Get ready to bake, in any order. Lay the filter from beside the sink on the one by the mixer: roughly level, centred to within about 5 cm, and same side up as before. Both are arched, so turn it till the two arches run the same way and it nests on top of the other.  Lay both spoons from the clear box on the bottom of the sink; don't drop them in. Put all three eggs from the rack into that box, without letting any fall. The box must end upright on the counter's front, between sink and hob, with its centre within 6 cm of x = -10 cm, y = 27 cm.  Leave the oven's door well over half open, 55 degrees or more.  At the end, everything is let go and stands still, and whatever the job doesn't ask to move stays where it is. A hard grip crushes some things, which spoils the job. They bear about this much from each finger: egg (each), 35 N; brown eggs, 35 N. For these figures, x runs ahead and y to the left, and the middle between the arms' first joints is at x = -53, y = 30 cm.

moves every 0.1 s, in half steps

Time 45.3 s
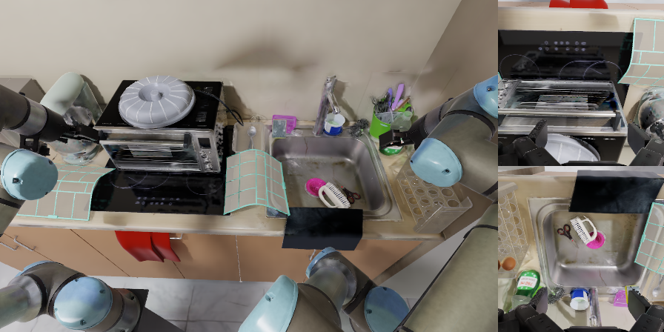C551 R601634376501588547400500502087 L380635383502588547400501503087

L536520496509514511492
L575540492517530521492
L613560488526546531493
L621566488528550536500
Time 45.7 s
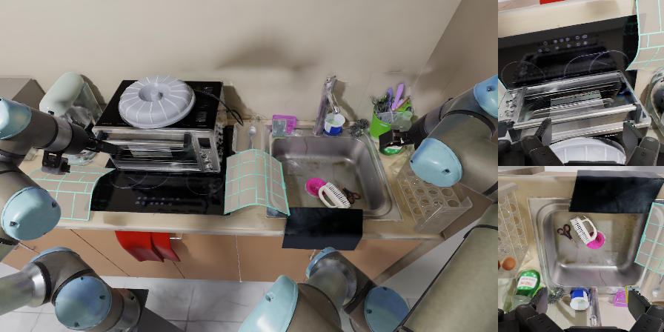C551 R601634376501588547400500502087 L394642381501582557403486521079

L631572487532552538490
L633572487532552538490
L635572487532554538491
L637572487532554540500
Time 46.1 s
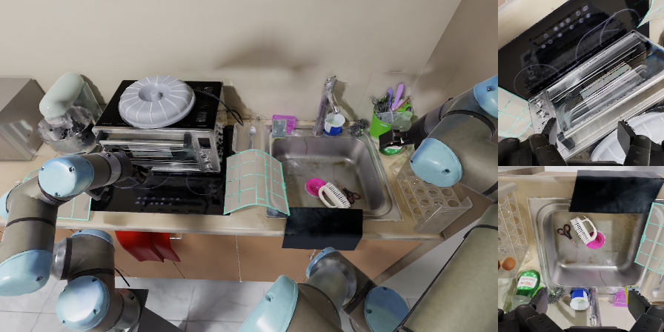C551 R601634376501588547400500502087 L415654379503572570418461543069

L637574485532554540491
L639574485532554540491
L637574485532556540491
L637574485532554540500
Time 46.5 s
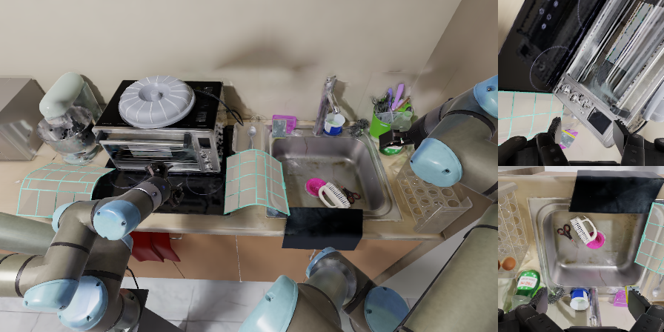C551 R601634376501588547400500502087 L444669376515556581454431556060

L623568484530550536491
L611562486526544533491
L593552489523538529492
L585548490519534527500
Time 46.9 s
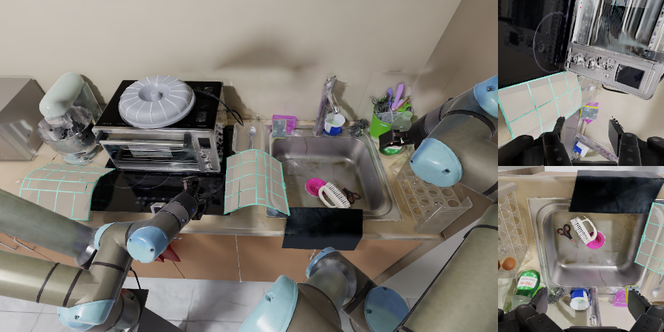C551 R601634376501588547400500502087 L463680373527547584484416552051

L575542492517530523500
L573542492517528521500
L571542492517528521495
L573542492519528521495
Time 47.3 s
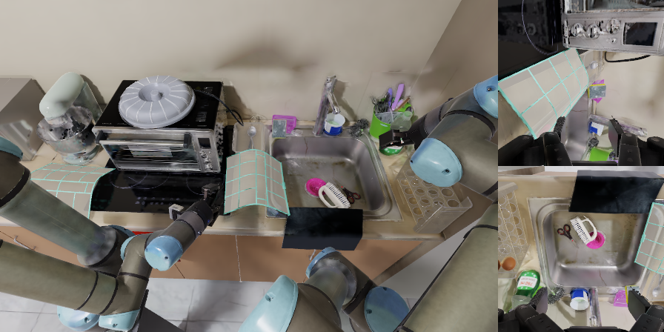C551 R601634376501588547400500502087 L477687372537542583505410544048

L579544490519532525495
L583548490521534525500
L601556489523540529494
L613564488526544531494
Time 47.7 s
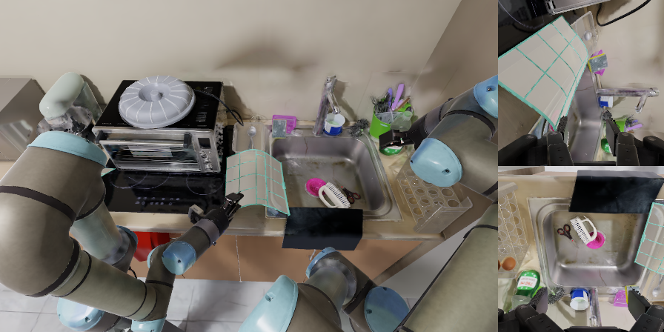C551 R601634376501588547400500502087 L493696370549538578528408527043

L612582500523538529494
L602596511517528521500
L575590524507512510500
L553574523504504504500
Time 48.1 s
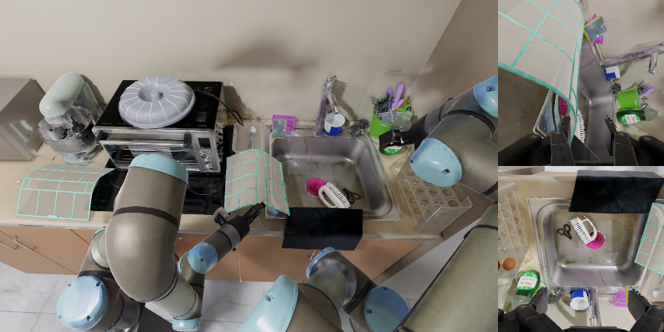C551 R601634376501588547400500502087 L510712372556537574542410513040

L523538515
L510516507
hold
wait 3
L509508513
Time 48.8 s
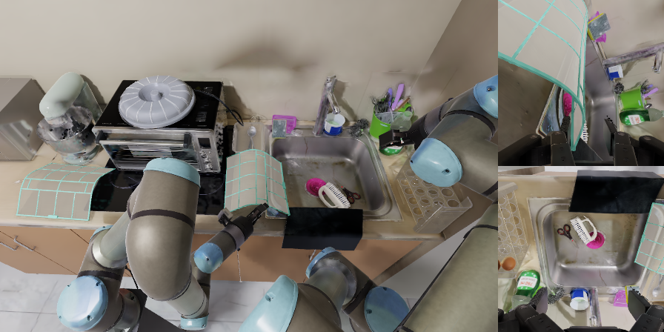C551 R601634376501588547400500502087 L513715373556537574542410513040

L521514525500502500500
L528522536500502500490
L530522536500502500490
L528524536500502500491
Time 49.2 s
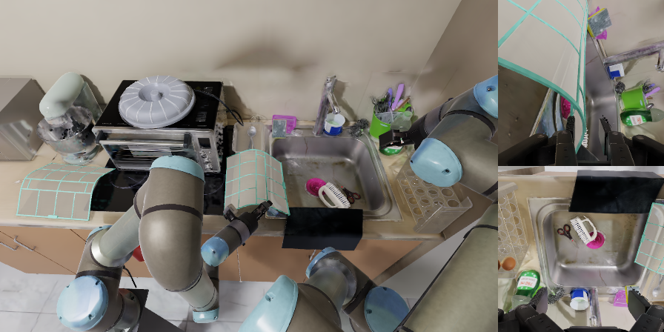C551 R601634376501588547400500502087 L518719379557537573542410513029

L528522536
L517516523500502500470
L507508510500500500470
L498504500500500500472
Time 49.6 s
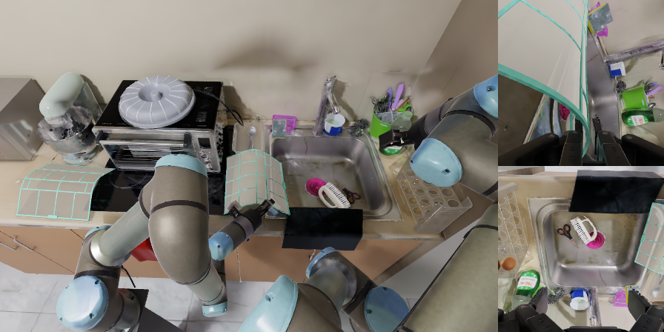C551 R601634376501588547400500502087 L520721383558537573542410512010

L498502500500500500487
L500502498500500500493
L500502498500500502493
L500502500500500502493
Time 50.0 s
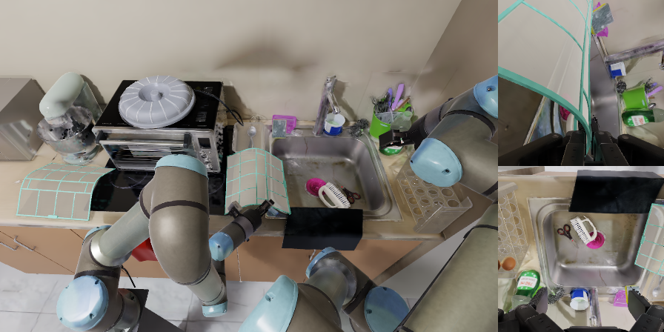C551 R601634376501588547400500502087 L520721383557537573543410512007

hold
hold
hold
hold
L502474494
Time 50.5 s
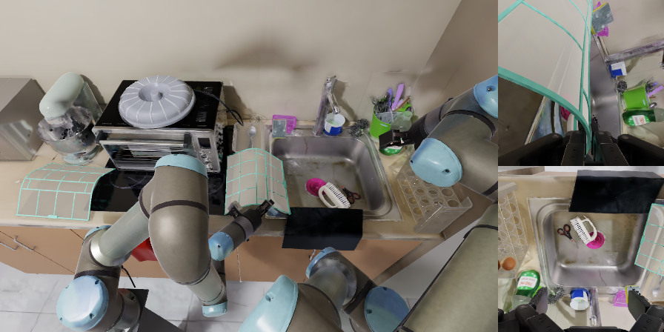C551 R601634376501588547400500502087 L520721383557538573543411512007

L505450488
L510420462
L515412445
L517418435
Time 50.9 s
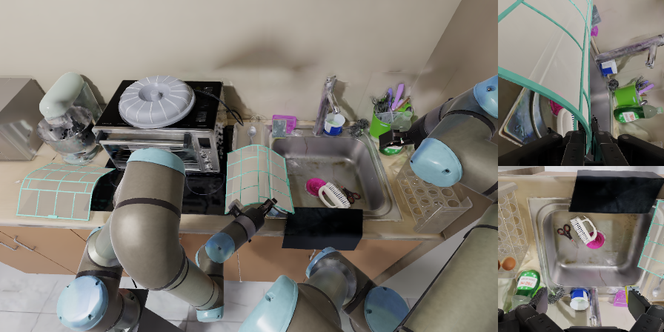C551 R601634376501588547400500502087 L522707376557537573543410512007

L513432443
L508466466
L503486486
hold
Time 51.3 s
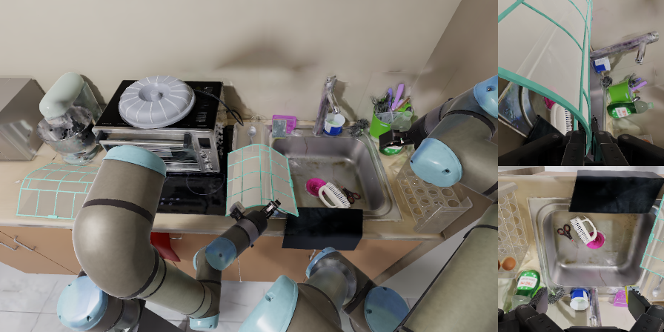C551 R601634376501588547400500502087 L524701370557537573543410512007

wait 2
L499488474498498498493
L497472448496498494493
L493448408495496490493
L488436389493494488493
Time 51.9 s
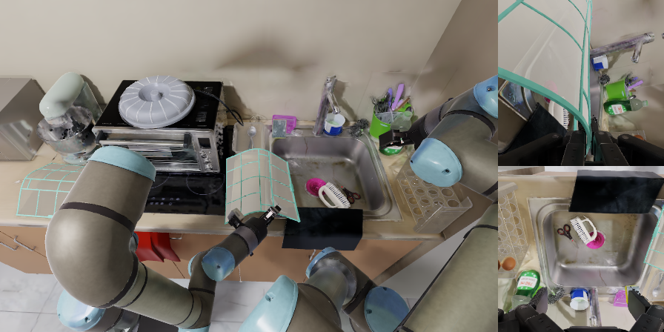C551 R601634376501588547400500502087 L523695360557537573539409515007

L475434399493486488493
L462442422493480490493
L452456457496476492493
L451462473496476492493
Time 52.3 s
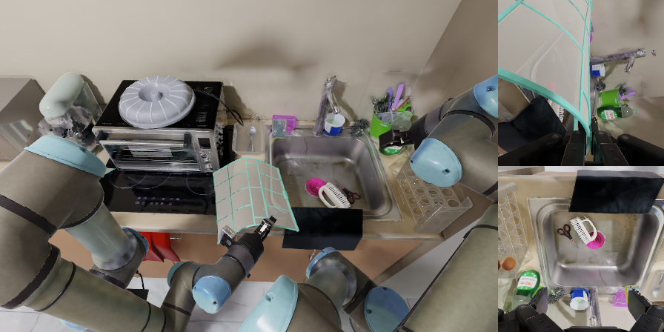C551 R601634376501588547400500502087 L516686346550537578531408523007

L452472492498476494493
L454476496496476496493
L454478502496476496493
L454478504496476496493
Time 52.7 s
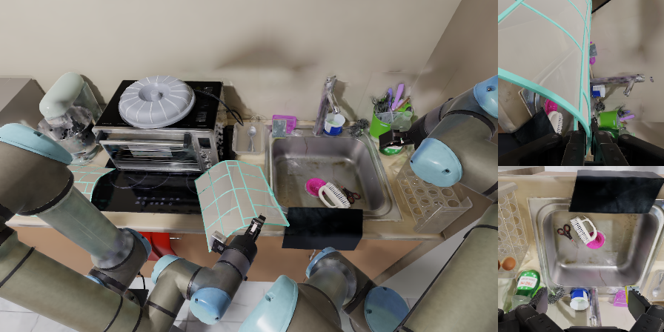C551 R601634376501588547400500502087 L508682346539537584525408529007

L452478506498476494493
L450478505498474496493
L440476507496472494493
L433476509496468496493
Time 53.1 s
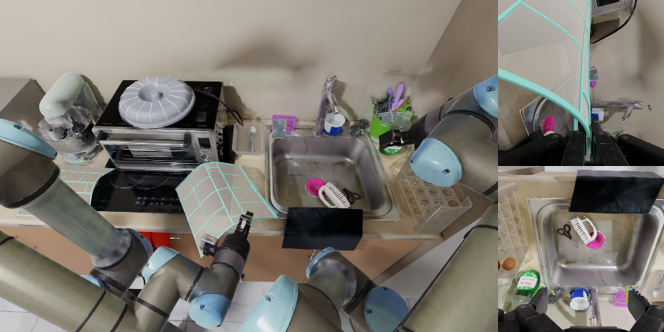C551 R601634376501588547400500502087 L497678347525538589517408534007

L411474517496460494493
L395472523496452496493
L364474539496446496493
L349478548498442498493
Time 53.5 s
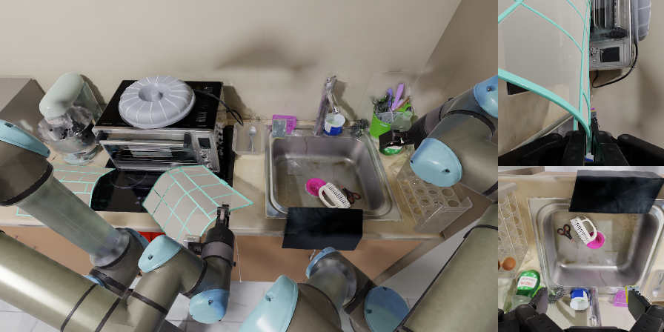C551 R601634376501588547400500502087 L477673353498539592504408539007

L341488562500444498493
L344496564502448500493
L344502570502454502493
L344504570502454504493
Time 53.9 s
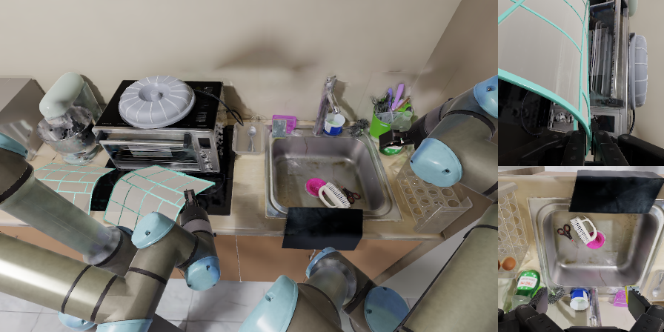C551 R601634376501588547400500502087 L449672365468538587492408538007

R476520529496500502500 L342506568502456504493
R455538556494498506500 L342510566502458504493
R429562588490498507486 L341512560500464506493
R423568596487498509486 L341516558500470506493
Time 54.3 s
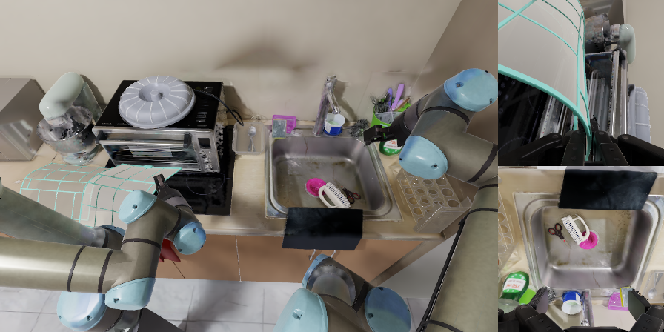C551 R592641386498590544400497501081 L420674376446537576485407534007

R414574606486498509486 L341520552500478508493
R415572604487498509500 L339524550500484508493
R416572606487498509489 L339526546498490508493
R414574606487498509489 L340528544498492508493
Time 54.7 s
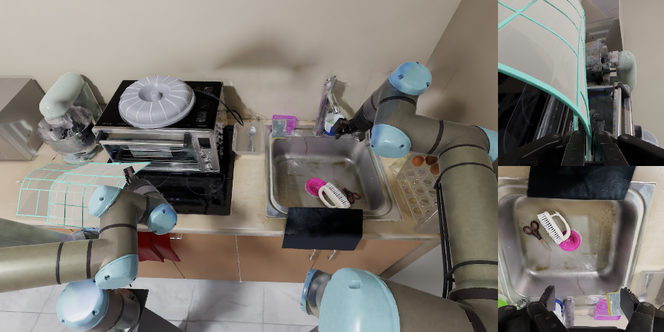C551 R577654405492593536400491500069 L391679385438534570486407534006

R416572608486498509489 L354526538498496508493
R414572606488498507500 L366524535500496508493
R416572606487498509489 L392520528500496506493
R414574606487498509489 L411516521500496506493
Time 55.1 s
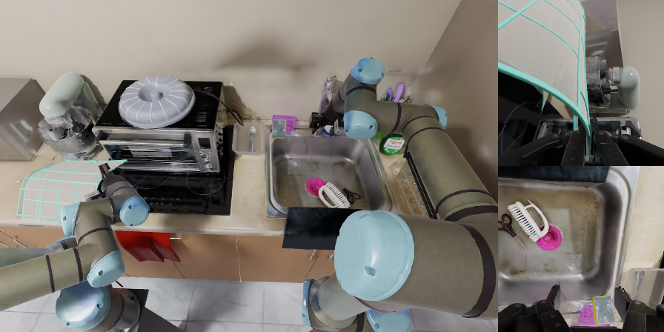C551 R561667424486595528401486500058 L368683392434532568489406534006

R414572606487498509489 L433512517
R414572606487498509500 L441510513498498504493
R414572606487498509490 L449510511
R414574608486498509490 L453510512498498504493
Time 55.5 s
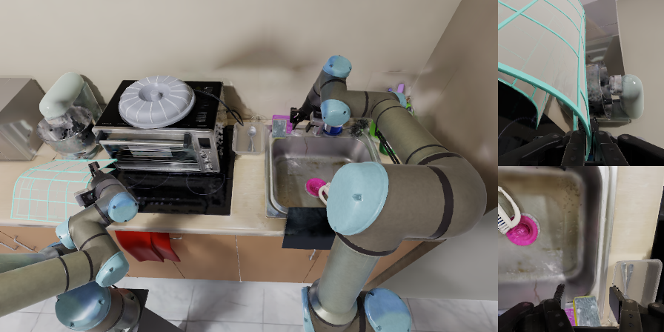C551 R546680444480596520402480500047 L358685394433532567490407534006

R414574606486498509490 L455510512
R415574604486498509500 L457508510500498504493
R415576602487498509494 L457510510500498504493
R415580602488498507494 L457510510
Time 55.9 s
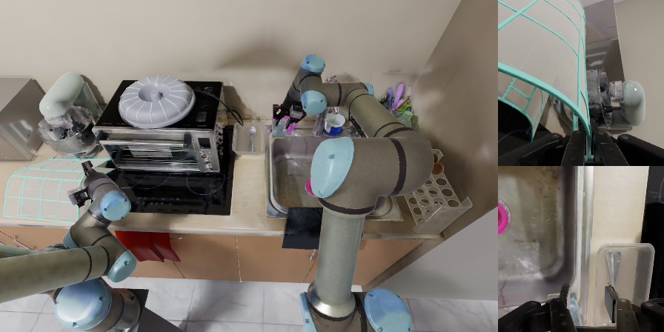C551 R530694463475596512403474500039 L350686396432530566491406534006

R425592588492498506494 L451512511498500504493
R432600579496500504500 L447510511498500504493
R449590553 L437512515498498506493
R462572542 L433514519
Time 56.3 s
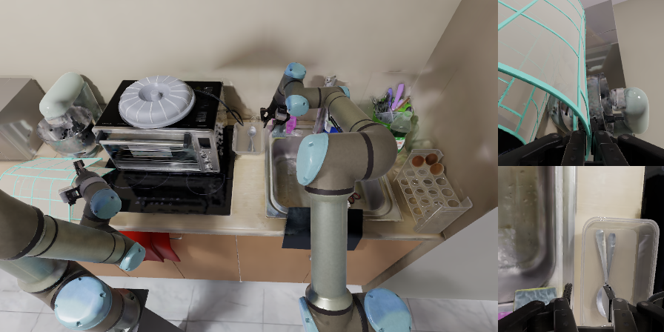C551 R519710476473596509404472501035 L340688399430529566494406535006

R481540519 L453510514
R491518510 L480506505
hold
hold
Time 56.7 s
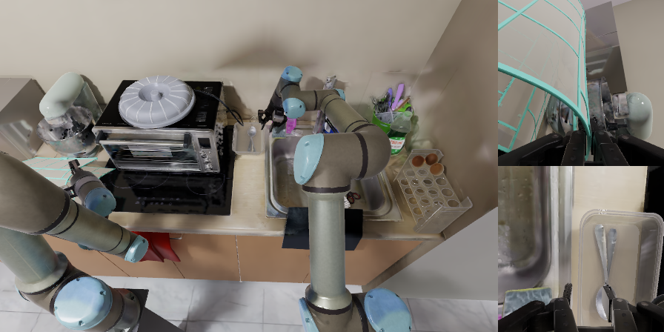C551 R517713478472596509404472501035 L336689400430529565494406535006

hold
hold
R496528494 L501516518496498502493
R493556490498504500500 L500532536494498504493
R487580489498504500491 L501556564490498505493
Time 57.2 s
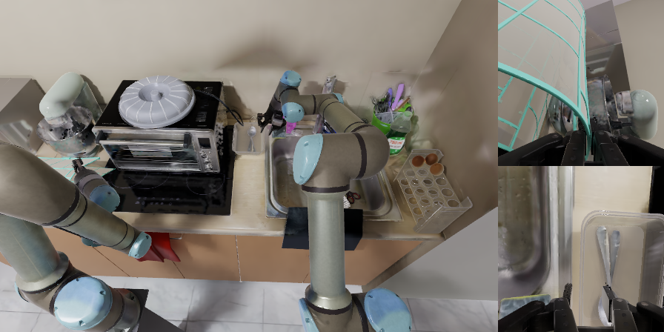C551 R516719477473596509404472502035 L336693404429530564495407537006

R482580495500504500491 L500570576488500505493
R482574499500502500491 L504580574488500505493
R484566501 L509580559490500505493
R490540501500500500474 L514574533
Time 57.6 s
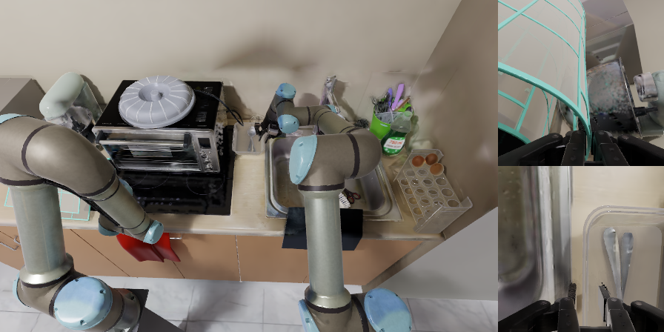C551 R513732476473596509404472504026 L337707416428532562498410544006

R496516502500500500474 L517566515
R500502500500500500474 L512548503
R500500500500500500490 L506536502
R498500500500500500495 L504518502500500498514
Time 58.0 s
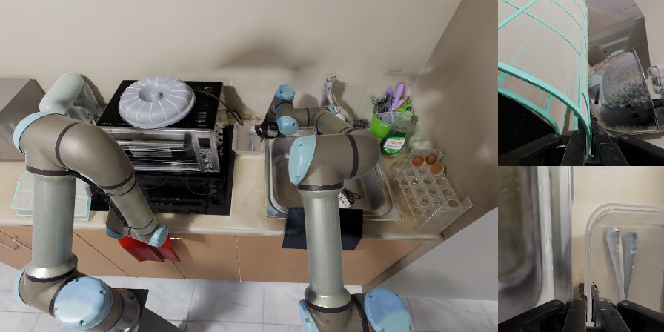C551 R513733477473596509404472504005 L339715417428531562498410544007

R498500500500500500495 L506510500500500498510
R497478484500500500495 L518500499500500500510
R498456470 L528500497
R496454420 L536504494
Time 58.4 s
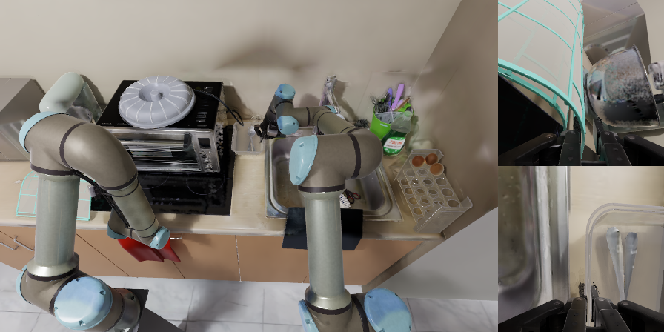C551 R513729473473596509404473504005 L342716417428532562498410544016

R500468384 L537512490
R500488348 L541512488
R502492344 L543510486
R502498338 L553500479
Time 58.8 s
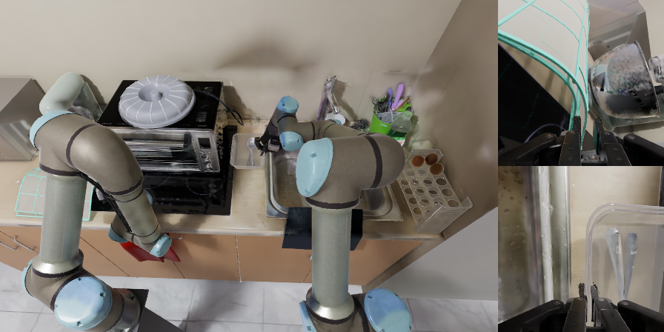C551 R513727446473596509404472504005 L350718414428532562498410544016

R502498338 L564490471
R502498340 L552472455
R502498340 L533458442
R502498340 L515454441500500498506
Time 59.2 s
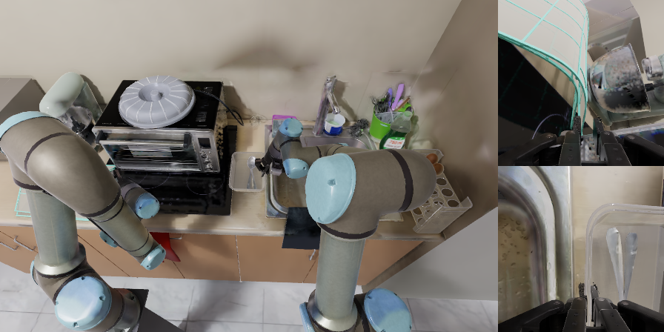C551 R513727417473596509404472504005 L358713406428532561499410544016

R502498340 L515456449500500498506
R501498362 L516456461496502498505
R500498382 L518452467494502498500
R501498434 L523438477488506497500
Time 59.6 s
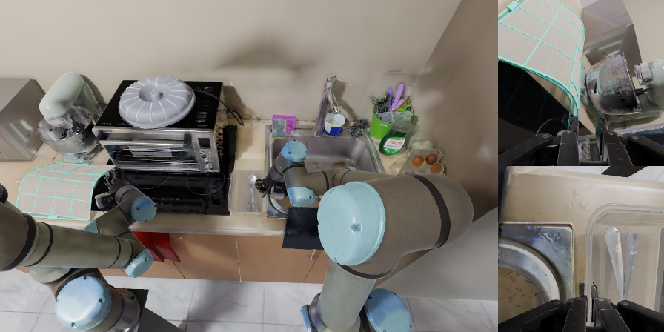C551 R513728392473596509404472504005 L361705399429534561498412547022

R501498472 L529424485484508497500
L544398494474512495510
L556382499468514494510
L582380508464514492509
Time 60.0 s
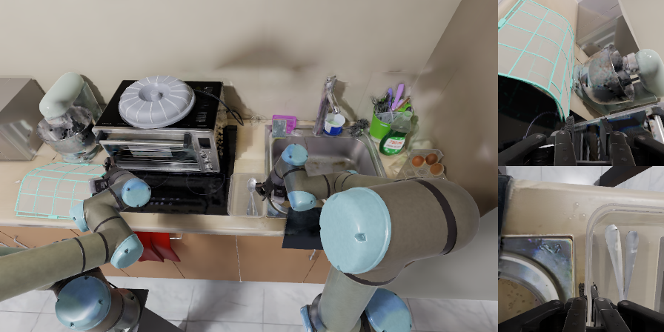C551 R513727390473596509404472504005 L369686397434546560500421561032

L597394513462514492500
L621416522464512490500
L631434525466510490500
L641450529468508492500
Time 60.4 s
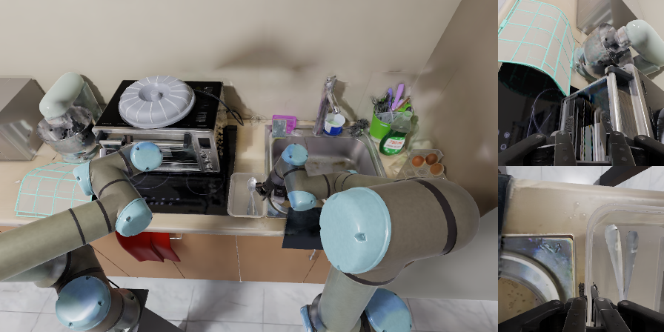C551 R514727391473596509404472504005 L388672401441560553501434575032

L641452529468508492500
L635458531470508492500
L629460531472506491500
L592488539482504495500
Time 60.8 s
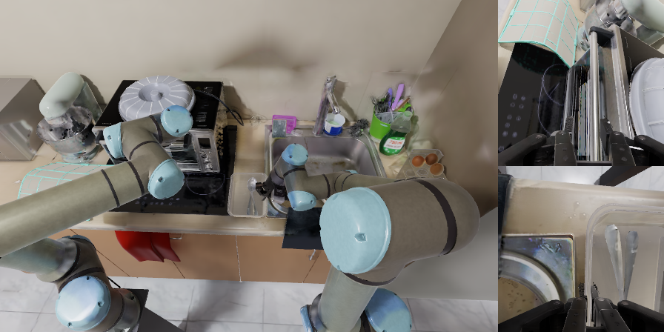C551 R514727391473596509404472504005 L415664407447573542502451587032

L562510545490502497500
L522518531
L509504514
hold
